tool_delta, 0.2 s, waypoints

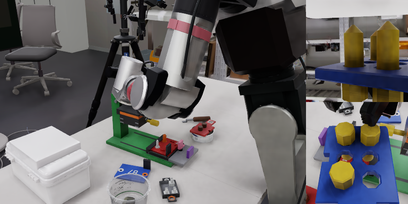R 108 394 1113, -22 58 -79, -96 0 27, 30. L 84 358 1013, 68 31 67, -70 0 71, 26. Camera 590, 0 39 92, 100 0 0

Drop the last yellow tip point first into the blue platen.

R500500500500500500488 L485499468500500500499
